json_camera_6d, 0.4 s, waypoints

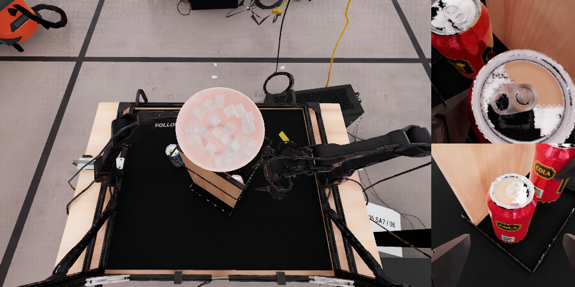R 147 124 794, -75 35 56, -11 -91 41, 77. L -2 96 846, 18 87 45, -96 25 -10, 66. Camera 924, -1 -41 -91
{"right": {"position": [0.147, 0.124, 0.794], "rotation": [-0.646, -0.246, -0.722, -0.112, -0.906, 0.409], "gripper": 0.077}, "left": {"position": [-0.002, 0.096, 0.846], "rotation": [0.202, 0.416, -0.887, -0.962, 0.253, -0.101], "gripper": 0.066}}

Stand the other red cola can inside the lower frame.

{"right": {"position": [0.147, 0.124, 0.794], "rotation": [-0.646, -0.238, -0.725, -0.126, -0.904, 0.408], "gripper": 0.077}, "left": {"position": [-0.002, 0.103, 0.861], "rotation": [0.197, 0.419, -0.886, -0.964, 0.249, -0.097], "gripper": 0.050}}
